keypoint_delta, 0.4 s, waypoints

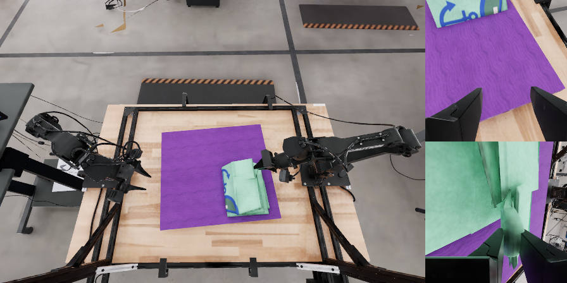R 170 748 235, -78 62 -7, -61 -79 -6, 12. L -240 683 161, 69 70 -18, -25 0 -97, 39. Camera 928, -1 91 42, 100 1 0

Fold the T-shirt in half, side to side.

R512514502490489498505508500 L500500500499500496501500504
